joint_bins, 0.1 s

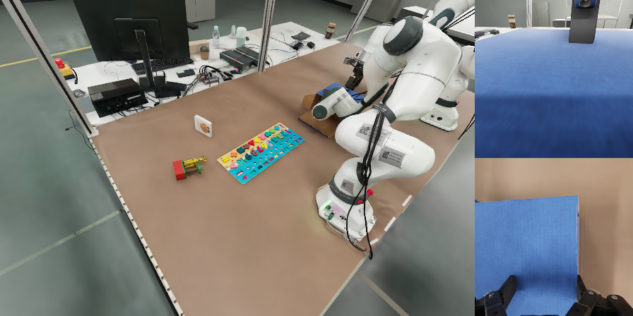R joints 43 11 5 -132 17 152 31, 366 -85 117, -1 23 -97, 4 -97 -23, 80. L joints -76 42 27 -123 -150 122 154, 399 -30 28, 23 -90 -38, -97 -25 0, 80. Camera -58 1153 752, 48 -46 -75, -63 -77 8

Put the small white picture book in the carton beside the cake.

128 128 128 128 128 128 128 232 129 123 130 119 131 123 130 232
